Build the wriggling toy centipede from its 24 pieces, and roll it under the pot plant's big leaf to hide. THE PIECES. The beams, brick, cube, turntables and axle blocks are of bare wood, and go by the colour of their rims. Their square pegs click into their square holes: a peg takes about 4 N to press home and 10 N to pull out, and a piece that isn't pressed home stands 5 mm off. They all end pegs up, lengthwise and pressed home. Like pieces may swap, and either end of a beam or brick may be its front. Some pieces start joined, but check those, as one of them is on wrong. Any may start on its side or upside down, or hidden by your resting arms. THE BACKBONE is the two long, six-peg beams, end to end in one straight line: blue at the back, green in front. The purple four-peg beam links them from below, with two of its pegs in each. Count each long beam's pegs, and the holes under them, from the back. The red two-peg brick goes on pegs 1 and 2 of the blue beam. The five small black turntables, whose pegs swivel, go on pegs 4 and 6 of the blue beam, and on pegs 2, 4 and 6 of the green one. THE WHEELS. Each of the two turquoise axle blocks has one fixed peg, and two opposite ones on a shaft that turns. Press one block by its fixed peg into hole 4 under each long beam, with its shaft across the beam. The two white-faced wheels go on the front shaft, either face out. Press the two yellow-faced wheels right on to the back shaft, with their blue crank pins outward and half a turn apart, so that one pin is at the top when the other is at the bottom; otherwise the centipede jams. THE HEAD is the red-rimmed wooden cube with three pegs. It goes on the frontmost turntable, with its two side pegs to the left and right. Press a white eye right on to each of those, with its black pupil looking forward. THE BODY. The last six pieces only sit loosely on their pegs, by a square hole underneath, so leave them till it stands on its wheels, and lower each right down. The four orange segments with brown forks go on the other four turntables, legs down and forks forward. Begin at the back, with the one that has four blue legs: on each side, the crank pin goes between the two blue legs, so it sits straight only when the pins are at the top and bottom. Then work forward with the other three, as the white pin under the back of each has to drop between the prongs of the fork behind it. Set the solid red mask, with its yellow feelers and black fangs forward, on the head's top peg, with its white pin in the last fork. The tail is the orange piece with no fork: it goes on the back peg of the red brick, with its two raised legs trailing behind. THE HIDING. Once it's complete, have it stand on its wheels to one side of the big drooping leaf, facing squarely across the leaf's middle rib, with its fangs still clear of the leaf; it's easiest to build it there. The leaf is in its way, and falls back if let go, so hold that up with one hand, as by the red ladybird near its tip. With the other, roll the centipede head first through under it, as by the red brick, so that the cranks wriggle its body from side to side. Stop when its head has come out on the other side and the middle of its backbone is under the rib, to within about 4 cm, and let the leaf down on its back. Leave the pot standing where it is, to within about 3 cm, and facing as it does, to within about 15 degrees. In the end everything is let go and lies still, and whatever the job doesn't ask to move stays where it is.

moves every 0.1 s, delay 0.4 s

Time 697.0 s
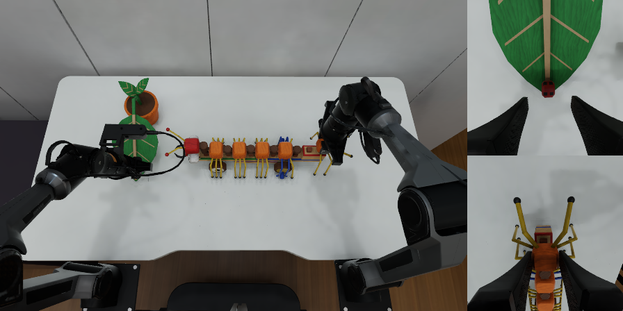C567 R562680331497600500496500400035 L431689315499598522600502496055

R503505500
R503505500
R503505500
R503505500
R502504500
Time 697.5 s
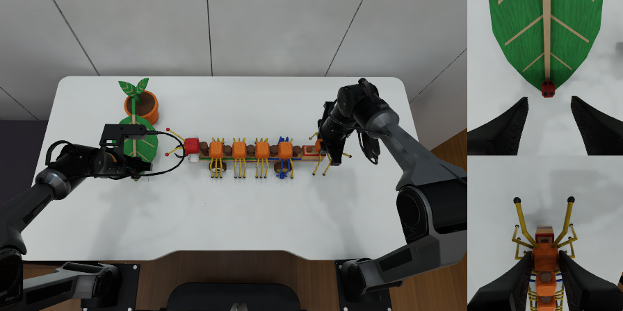C567 R562681332498600501497501400035 L431689315499598522600502496055

R501502500
hold
hold
hold
R501502500
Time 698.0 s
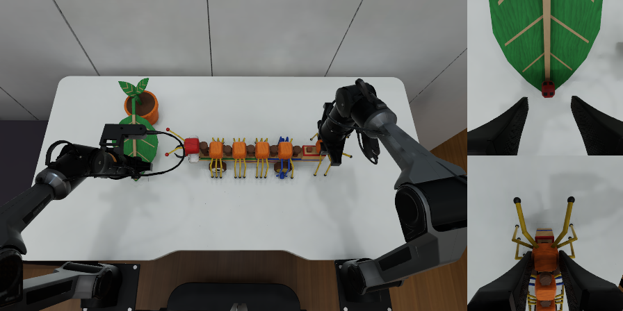C567 R563682332500600500497500400035 L431689315499598522600502496055

R501505500
R501504500
R501503500
hold
hold
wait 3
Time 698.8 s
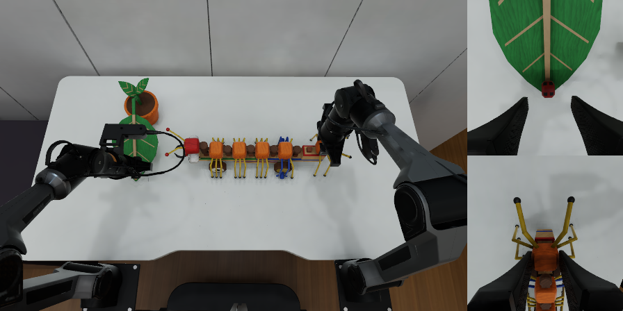C567 R563683332500600500497500400035 L431688315499598522600502496055

hold
R501501500
R501502500
R501502500
R500502500
R500502500
R500502500
R500503500
R500503500
R500503500
